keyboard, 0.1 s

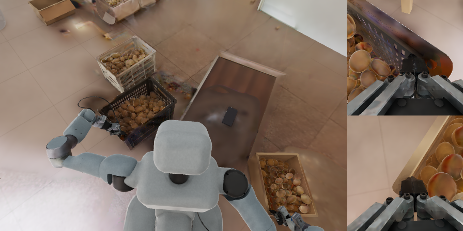R 618 1337 91, -30 84 45, 83 0 56, 0. L -316 1253 565, 70 70 -10, -14 1 -99, 0. Camera 1520, 1 86 50, 100 -1 0

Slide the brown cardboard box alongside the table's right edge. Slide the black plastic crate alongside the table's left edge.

R> a1 L> d1 s1
